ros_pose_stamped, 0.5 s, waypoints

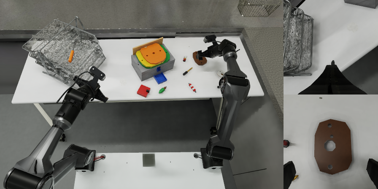R 579 -372 81, 51 12 -85, 21 -98 -1, 99. L 275 231 235, 69 -6 -72, -48 -78 -39, 0. Camera -141 47 895, 49 -2 -87, -3 -100 1
right_pose: {position: {x: 0.5787, y: -0.3717, z: 0.0809}, orientation: {x: -0.957, y: -0.102, z: -0.270, w: 0.033}}
right_gripper: {position: 0.0989}
left_pose: {position: {x: 0.2754, y: 0.2310, z: 0.2352}, orientation: {x: -0.872, y: 0.315, z: -0.362, w: 0.095}}
left_gripper: {position: 0.0000}

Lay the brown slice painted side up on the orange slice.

right_pose: {position: {x: 0.5802, y: -0.3717, z: 0.0693}, orientation: {x: -0.957, y: -0.098, z: -0.272, w: 0.028}}
right_gripper: {position: 0.0996}
left_pose: {position: {x: 0.2649, y: 0.2102, z: 0.2751}, orientation: {x: -0.856, y: 0.195, z: -0.479, w: -0.023}}
left_gripper: {position: 0.0001}
